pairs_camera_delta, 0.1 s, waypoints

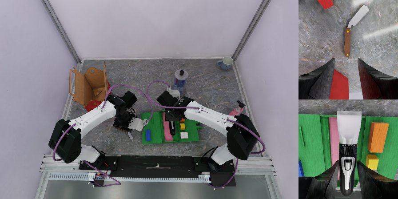R 124 100 938, 1 8 100, 100 -5 0, 33. L -145 139 947, 15 55 82, -38 80 -46, 41. Camera 970, -4 -50 -87

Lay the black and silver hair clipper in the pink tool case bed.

R: position x=-11 y=+7 z=-3 rotation rx=+2.0 ry=+1.5 rz=+0.5 grip=-33 | L: position x=+0 y=+1 z=-1 rotation rx=+0.1 ry=-0.2 rz=-0.3 grip=+1
